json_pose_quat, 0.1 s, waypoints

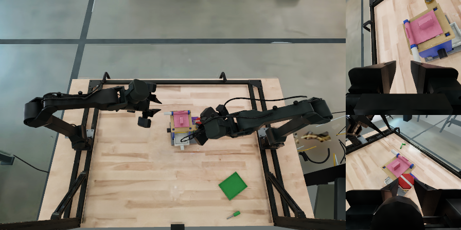R 43 -98 203, 47 53 -70, 75 -66 0, 32. L 114 79 213, 26 -68 -69, -86 15 -48, 23. Camera -302 28 1027, 42 -1 -91, 0 -100 1
{"right": {"position": [0.043, -0.098, 0.203], "rotation": [0.158, -0.842, -0.378, -0.352], "gripper": 0.032}, "left": {"position": [0.114, 0.079, 0.213], "rotation": [0.095, 0.526, -0.753, 0.384], "gripper": 0.023}}

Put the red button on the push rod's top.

{"right": {"position": [0.043, -0.098, 0.200], "rotation": [0.155, -0.844, -0.378, -0.348], "gripper": 0.000}, "left": {"position": [0.115, 0.080, 0.214], "rotation": [0.093, 0.526, -0.754, 0.383]}}
